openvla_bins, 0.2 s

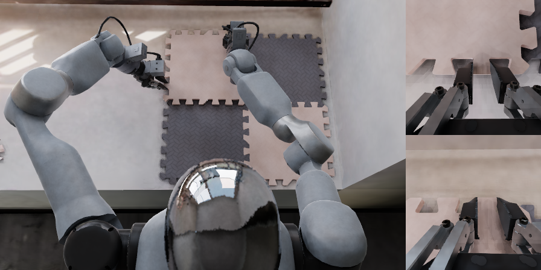R 117 -386 1406, 1 -57 82, 100 1 -1, 25. L -133 -176 1335, 52 27 81, 0 95 -32, 23. Camera 1234, 0 -32 -95

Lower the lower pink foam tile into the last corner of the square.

129 129 131 128 128 128 0 129 128 129 128 128 128 0
